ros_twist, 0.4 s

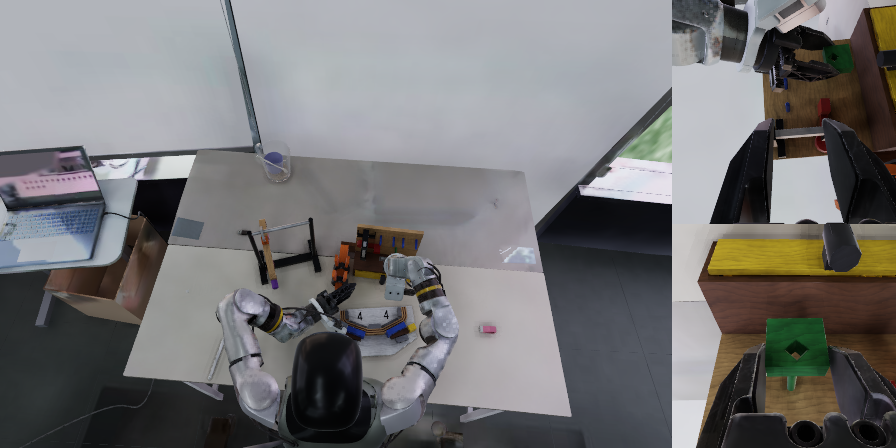R 400 -166 104, 49 -5 -87, 9 100 -1, 34. L 298 -44 152, 60 -80 -2, 5 7 -100, 26. Camera -90 -17 1136, 51 2 -86, 4 -100 0

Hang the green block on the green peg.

right_twist: {linear: {x: 0.000, y: -0.003, z: -0.001}, angular: {x: 0.00, y: 0.01, z: -0.01}}
right_gripper: {position: 0.000}
left_twist: {linear: {x: 0.000, y: 0.000, z: 0.000}, angular: {x: 0.00, y: 0.00, z: 0.00}}
left_gripper: {position: 0.027}
